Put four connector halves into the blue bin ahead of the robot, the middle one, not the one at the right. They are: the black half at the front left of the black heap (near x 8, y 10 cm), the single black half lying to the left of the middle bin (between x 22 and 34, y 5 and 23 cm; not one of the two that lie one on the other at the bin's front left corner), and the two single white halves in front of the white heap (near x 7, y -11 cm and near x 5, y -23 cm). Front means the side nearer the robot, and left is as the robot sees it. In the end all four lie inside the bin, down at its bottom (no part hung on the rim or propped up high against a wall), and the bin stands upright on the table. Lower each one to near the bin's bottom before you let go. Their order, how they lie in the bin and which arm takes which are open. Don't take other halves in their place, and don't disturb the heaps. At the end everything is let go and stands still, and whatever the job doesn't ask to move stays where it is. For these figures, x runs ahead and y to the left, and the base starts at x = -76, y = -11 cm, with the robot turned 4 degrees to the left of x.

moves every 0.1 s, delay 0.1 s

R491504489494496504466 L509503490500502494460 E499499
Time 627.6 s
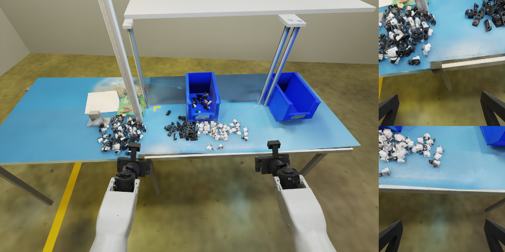C548 R589683364506560580599487503089e585654212 L444684360492561579599515499089e454654208 E500549

R479508478488492507466 L519507479499504487460
R477508472486490508479 L525511472494503487467
R478509471485490507500 L525515470488501491487
R476510471486489506500 L528512473486500494500
R476509472487488505500 L531507476487499495500
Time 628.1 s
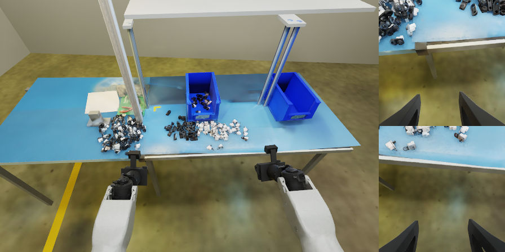C548 R579687352485576563598504519054e593652210 L452689349503571570600499497042e455654202 E500549

R479510471489488503500e602469508 L529509476487499496500
R481513466487486501500e610461514 L527512476487499496500
R477516458486484501500e600460513 L524517471487501499500e417488501
R473518453487482501500e589460513 L512520467486499503500e427487501
R470522448489481500500e578462508 L518525462488500503500e447489495
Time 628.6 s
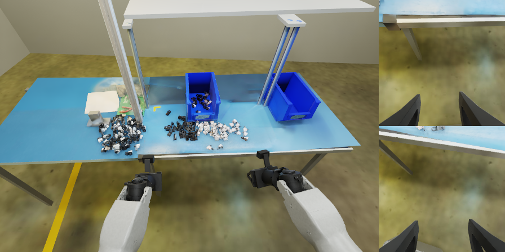C548 R570689344473581553594512531054e614646211 L464693340506581558600493501042e448653200 E500549

R470525446492481498500e567465505 L525526462491502502500e467492490
R471525448497483498500e555469500 L521523469497502502500
R473523453502484497500e542474497 L518522474
R477520462506487497500e528482494 L517522476502500502500e488495486
R479516471507490498500 L518522476503501503500e484494488
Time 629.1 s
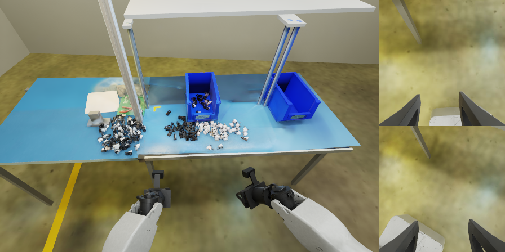C548 R555698324462582544584510554054e633636211 L475703326503584554600497500042e436650196 E500549

R478513476507492499500 L518524474503503502500
R476514476508493499500 L510522479505501503500
R473515473506493499500 L507515486503500502500
R473517472503494499500 L504508492
R484510484502497499500 L502502498e491498505
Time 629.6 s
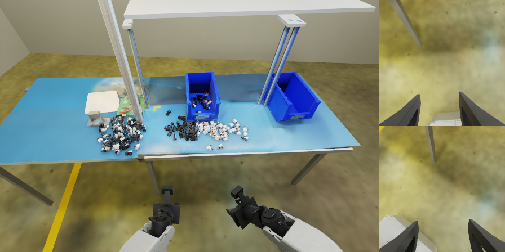C548 R545705313458577548577502564054e635635207 L483711317503582557600500495042e432648191 E500549

R485507488501498499500e498502501 Le489498508
R484508487500497499500e497502502 L497499504
R483507488500497499500 L498500502
R489505492
R489504491 L502501500
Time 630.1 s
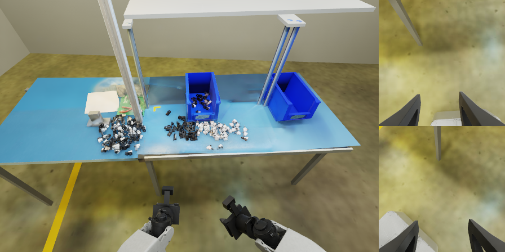C548 R538707308457577547575501566054e633636206 L481711318502582557600501495042e429647193 E500549

R490505491500499499500 L502501500e494499505
R491505492499498498500 Le493498505
R490505491
R492504494
R493504494
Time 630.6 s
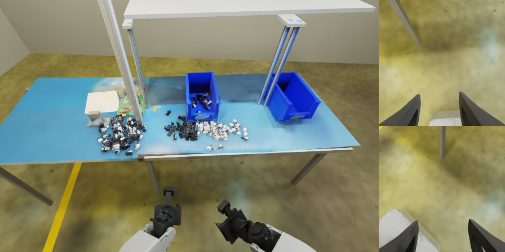C548 R535709305457578546574501567054e631637206 L483711317503582557600500495042e428647194 E500549

R493505493499499499500
R493505493
R495503496 Le495499503
R497502497e502499504 Le495499503
R499502498e503499504 L497499501
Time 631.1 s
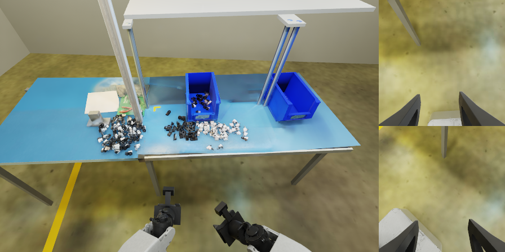C548 R532710303458579545574501568054e630638206 L482710318503582558600499496042e428647194 E500549

R499501499
hold
R500501499
R500501499
R500501499
hold
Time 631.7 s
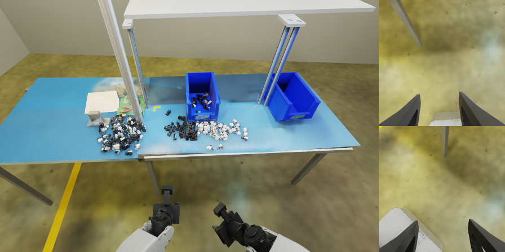C548 R532710303457579545573501568054e631638207 L481710318502582558600500496042e427646195 E500549

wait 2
B505500500
B510500500
B515500500
B518500500
B520500500
B520500500
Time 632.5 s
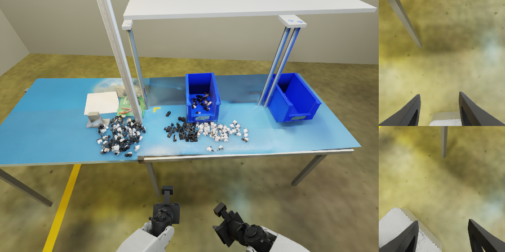C548 R529710305458579545574501567054e626637207 L479710321503582558600500495042e422646198 E500549

B520500500
B520500500
B520500500
B520500500
B520500500
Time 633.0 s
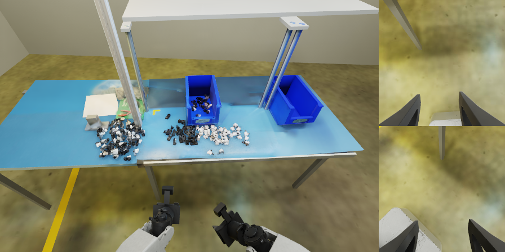C548 R530707306458579545574501568054e628635209 L479707322503582558600500496042e424643198 E500549

B520500500
B520500500
B520500500
B520500500
B520500500
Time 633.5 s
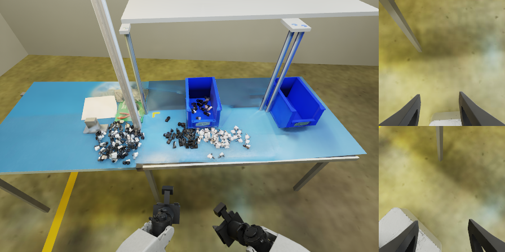C548 R529708304458579545574501567054e626635207 L478708320503582558600500495042e422644197 E500549

B521500500
B521500500
B521500500
B520500500
B520500500
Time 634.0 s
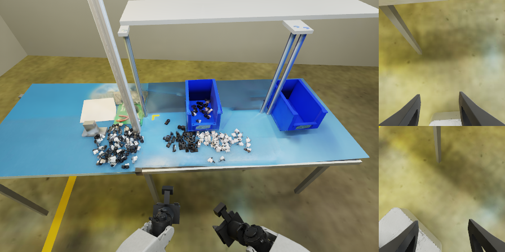C548 R530709310458579545574501567054e628637212 L480709326503582558600500495042e424645203 E500549

B520500500
B520500500
B520500500
B520500500
B520500500
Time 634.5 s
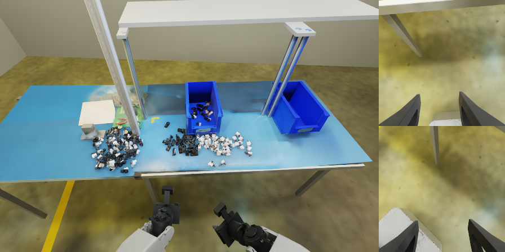C550 R528712301459579546575501567054e624640202 L478712317503582558600500494042e420648194 E500549

B520500500
B520500500
B520500500
B521500500
B521500500
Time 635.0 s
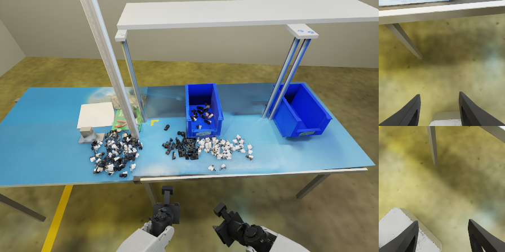C548 R530707306459579546575501566054e626635207 L480707323504582558600500494042e422643200 E500549

B521500500
B520500500
B520500500
B520500500
B520500500
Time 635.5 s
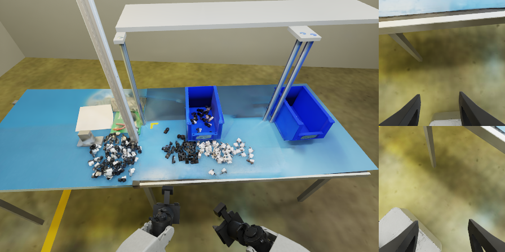C549 R529711304458579545573501568054e628638207 L479711319502582558600500496042e424647196 E500549

B520501500
B520501500
B520501500
B520501500
B520501500
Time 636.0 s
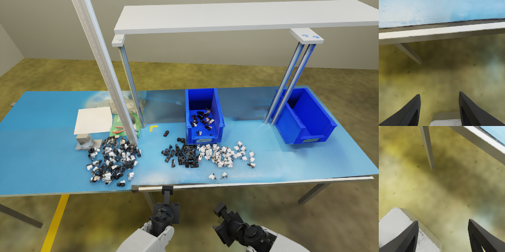C548 R529708306458579545574501568054e627636209 L478708321502582558600500496042e423644198 E500549

B520501500
B520501500
B520501500
B520501500
B521501500
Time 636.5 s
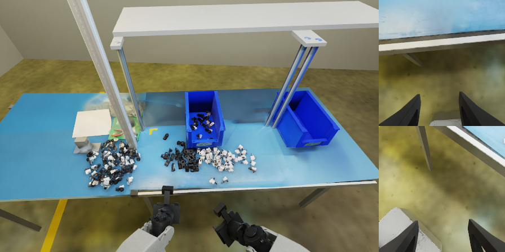C548 R528710306458579546574501567054e625638208 L478710323503582558600500495042e421646200 E500549

B521501500
B521501500
B520501500
B520501500
B520501500
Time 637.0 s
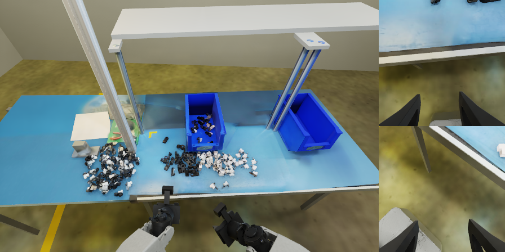C548 R530708304458579545574501568054e628636207 L480709320503582558600500496042e424645197 E500549

B520501500
B520501500
B520501500
B520501500
B520501500
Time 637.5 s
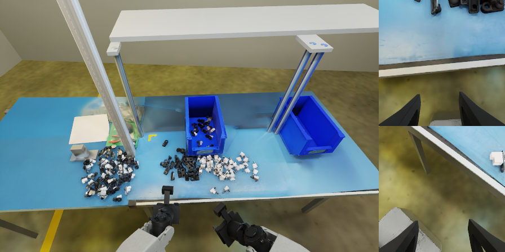C548 R527708306458579545574501567054e624635208 L477708322503582558600500495042e420644200 E500549

B520501500
B520501500
B520501500
B520501500
B520501500
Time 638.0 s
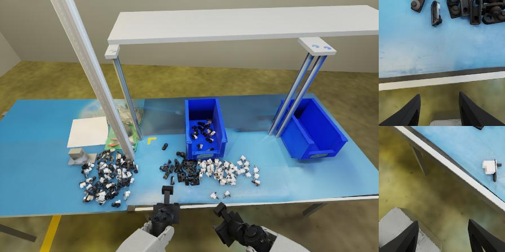C549 R529710304458579545574501567054e627638206 L479710319503582558600500495042e423646196 E500549

B521501500
B521501500
B521501500
B520501500
B520501500
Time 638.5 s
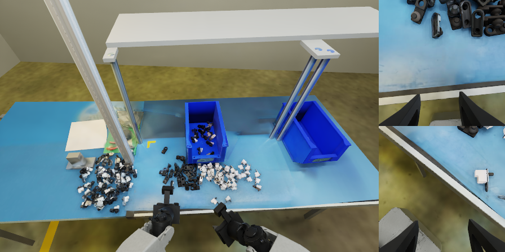C548 R529707306458579545574501567054e626635208 L479707322503582558600500495042e422643199 E500549

B520501500
B520501500
B520501500
B520501500
B520501500
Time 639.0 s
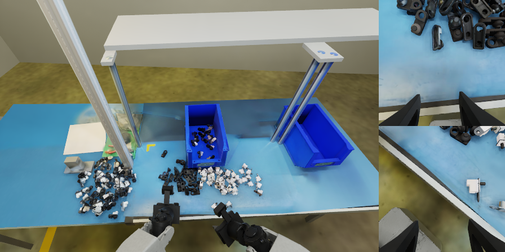C548 R530706306458579545574501568054e628633209 L479706322503582558600500496042e424642199 E500549

B520501500
B520501500
B520501500
B521501500
B521501500
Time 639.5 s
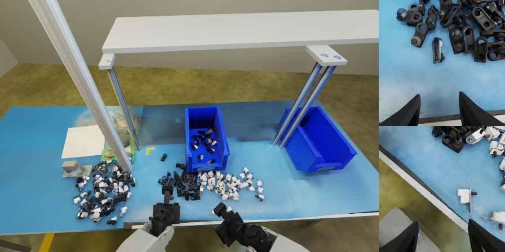C548 R528709305458579545574501568054e626637208 L478709320503582558600500496042e422646197 E500549

B521501500
B520501500
B520501500
B520501500
B520501500
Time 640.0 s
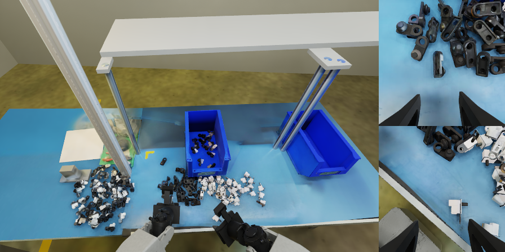C549 R531711303458579545573501568054e629639207 L481711319502582558600500496042e425647195 E500549

B520501500
B520501500
B520501500
B515501500
B510501500
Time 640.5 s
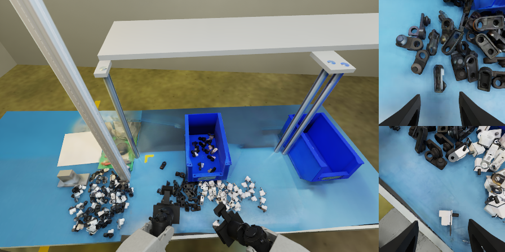C549 R528712300458579545574501567054e626639202 L478712316503582558600500495042e422648192 E500549

B506501500
hold
hold
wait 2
R499512503498502498500 L500512505497500500493
R498523505496504496500 L501522509494500501493
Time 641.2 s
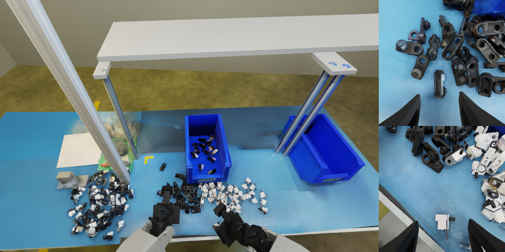C549 R532711301458579544573500569054e630637206 L480710316501582557600500498039e428646192 E500549

R497518505497503497500 L500517509495500501500
R493513502 L503513508
R495513502500501500500 L504515504
R500516503 L501519501498500500500
R499510501 L500512500
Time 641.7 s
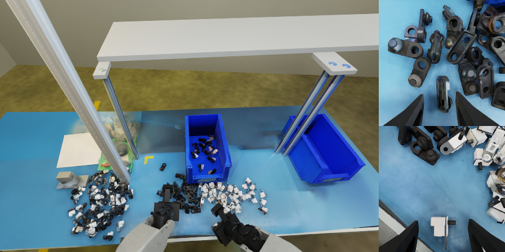C549 R532720302463583543575499566054e625640207 L478720318499585552600502499035e430647197 E500549

R497507501 L502508500e496499507
R498507501 L502508501e494499507
R498507502 L501508502
R499508501 L497509501
R498504501e501500506 L497506501
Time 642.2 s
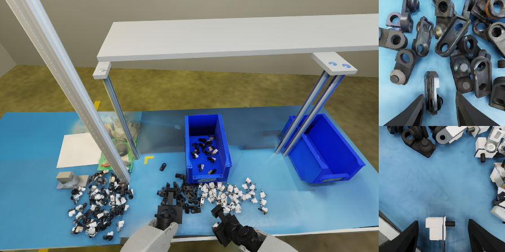C549 R532724303464583543576499565054e624641208 L481724317500586551600501498035e430647199 E500549

R497504501e501500506 L500505501
R499504502 L500506501
R500505502 L500507501
R500504501 L500505501
R500501502
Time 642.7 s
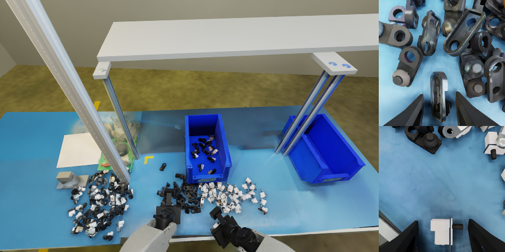C549 R530726302462582542575500566054e624641209 L480727318500586551600501499035e430647199 E500549

R501501502
R501501502
R501502502
R501501502
R501501502
R501501501
R501501501
R501501501
R501501501
R501501501
R501501501
R501502501499501500492
R500502502499501500492
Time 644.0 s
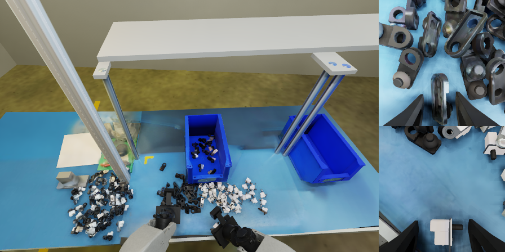C549 R530726302462582542575501566052e624641209 L480727318500586552600501498035e430647200 E500549

R500502501500500499485
R501502502501500499485
R503502503501500499485
R505502504501501498485
R505490504501501499485
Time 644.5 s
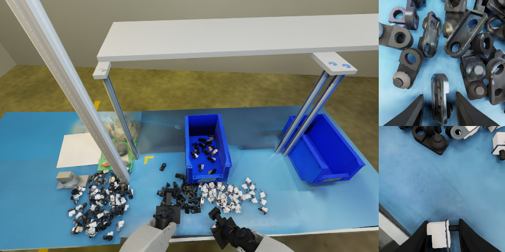C549 R529726301461582542575502567033e624641209 L480727318500586552600501498035e430647200 E500549

R504478502502501500492
R501461507503502502492
R497451510503502504492
R492456518503505504490
R489465527504507505490
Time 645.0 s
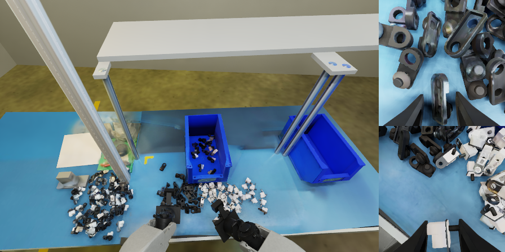C549 R530709308462579548578500563033e624641209 L480727318500586552600501498035e430647200 E500549

R487474530504508505490
R485478528503508505490
R485480529502508505490
R485481530502508505490
R488482534502509504490
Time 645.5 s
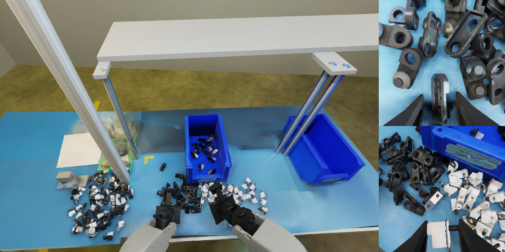C549 R525700322464574557587503550033e615645211 L480727318500586552600501498035e430647200 E500549

R488483533501510505490e476509517
R487485533500509505490e475508519
R488484535500508504490
R489487536499509503490
R487488535499508504490
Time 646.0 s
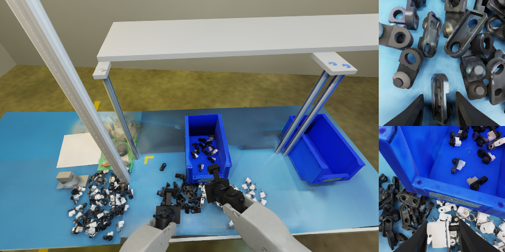C549 R521694339471572563594508534033e603649219 L480727318500586552600501498035e430647200 E500549

R487492535498506504490e475503527
R490494536498505503490e479500531
R495497539498504500490
R496500539497503500490
R495504537496501500490
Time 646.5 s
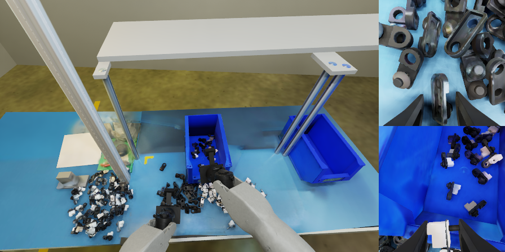C549 R518694357476575562596511525033e591649233 L480727318500586552600501498035e430647200 E500549

R495506536495499499490e492490542
R497509535495497498490e496487544
R501509537496496497490
R503513536495497496490
R502515533495496496490
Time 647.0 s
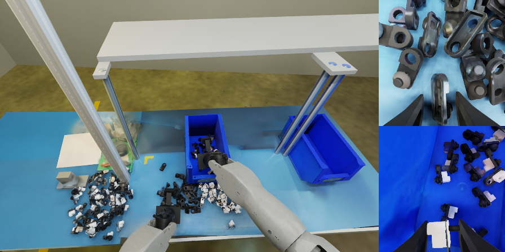C549 R518701373477581554596510526033e585644251 L480727318500586552600501498035e430647200 E500549

R497517531495495496490e491480543
R497519528495495496490e489478543
R498520525495497497490
R500520520495498497490
R497514512496498499490
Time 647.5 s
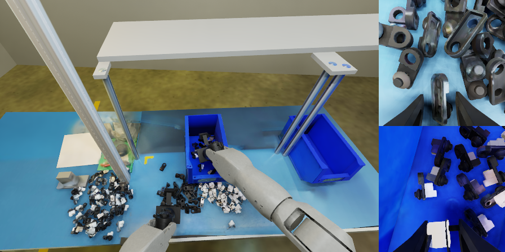C549 R518713385480588544595506531033e579636268 L480727318500586552600501498035e430647200 E500549

R495513506497499499490
R495514502
R494514500498499500490
R495510500498499500490
R497507501
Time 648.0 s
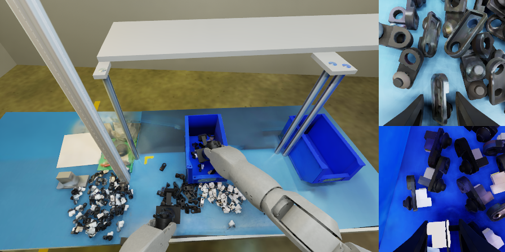C549 R517722385481590539595506532033e572632274 L480727318500586552600501498035e430647200 E500549

R496502503499499500490e497494508
R495503502e497494508
R496503503
R497504502499500500490
R497504500
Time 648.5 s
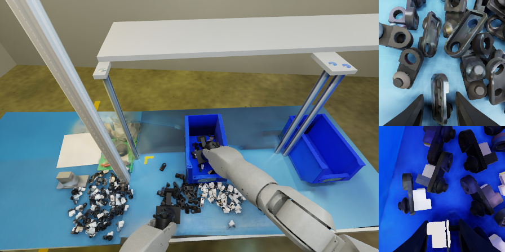C549 R517724386482591538595505532033e570630276 L480727318500586552600501498035e430647200 E500549

R495501500
R495499500
R495499499
R497499500
R497499500
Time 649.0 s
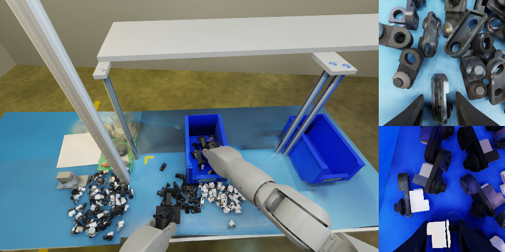C549 R517725386482591537595506532033e568629277 L480727318500586552600501498035e430647200 E500549

R497499500
R496498500
R497498500
R498499500
hold
hold
R498499500
R498499500
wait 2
R500500500500500500514 L500500500500500500492
R500500500500500500511 L500500500500500500492
R500500500500500500508 L500500500500500499485
L500500500500500499485
R500485500503500501500 L501499500500500500487
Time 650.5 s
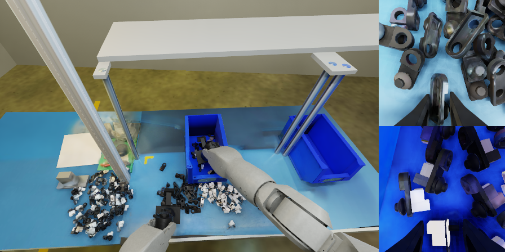C549 R517725386482591537595506532043e570630276 L480727319500585552600501498021e430647200 E500549

R502470499506500502500 L501499500500500500488
R502472498506500503500 L500499500500500500492
R509478493505502502500 L499499500500500500492
R509476489505503501500 L500500500500500500492
R503469486505502503500e530511479
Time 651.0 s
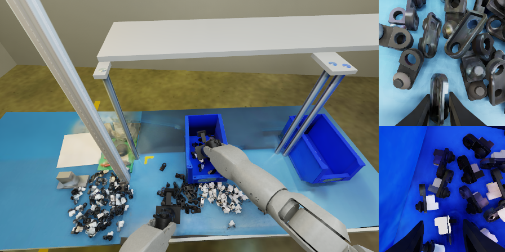C549 R516709386479586547595505532043e580634270 L480727319500585552600501498021e430647200 E500549

R501480490503501502500e522505489
R503480489504502502500
R504473486505504502500
R497470478505504504500
R500485482502503502500
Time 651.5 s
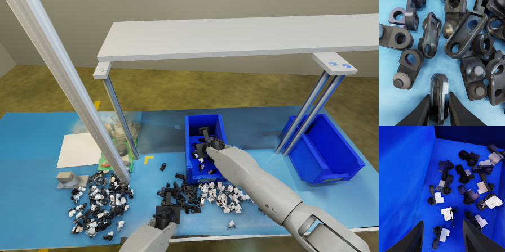C549 R515694380477580556596507529043e590638262 L480727319500585552600501498021e430647200 E500549

R501487480502502501500e517504486
R504482476503503501500e521504482
R507476479504503502500 Le495499503
R507482474503504502500 Le495499503
R506489467503503502500
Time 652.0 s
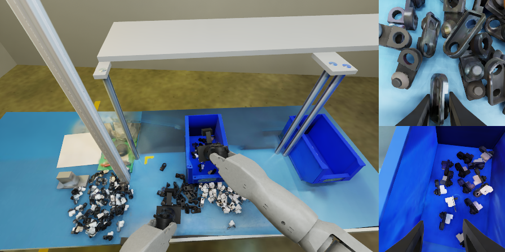C549 R517684371479576561597508524043e598641252 L481727318501586552600500498021e430647200 E500549

R509498461e523506470
R512503460500501501500e525504470
R517506464 L499488500
R515508464 L499476500
R514510468 L504466501502500500490
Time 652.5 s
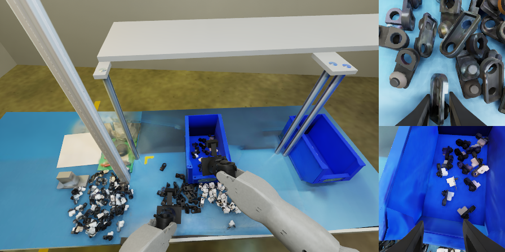C549 R521684352478575563597509523043e607643240 L481723318502586552600500497021e429647200 E500549

R512510473500500499500 L505464504503500500490
R512509477 L508465502503500500490
R512508479499499499500 L512467505504500500490
R511508479 L515467507505501500490
R511509478499498499500 L517467509506501500490
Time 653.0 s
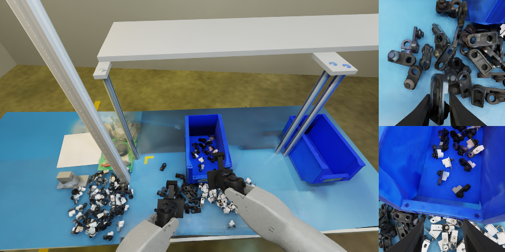C549 R527687342478575563597509524043e615643231 L484706321501582557600501497021e428646199 E500549

R508508484 L511478507504500500490
R508508484499499499500 L513479509504500500490
R509507483499499499500 L517474512506500500490
R509508479498498499500 L520469515507501500490
R507508484 L516477510505501499490e516505501
